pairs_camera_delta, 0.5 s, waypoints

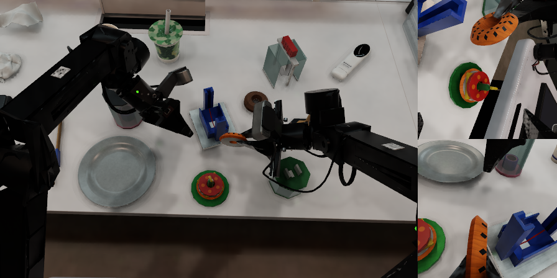R 75 1 720, -89 5 46, 14 -92 36, 13. L -60 -18 701, 70 61 38, 39 12 -91, 82. Camera 737, 2 -47 -88

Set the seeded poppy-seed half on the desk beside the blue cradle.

R: position x=-45 y=+3 z=-1 rotation rx=+17.7 ry=-10.2 rz=-6.1 grip=-5 | L: rotation rx=+0.1 ry=+0.1 rz=+0.0
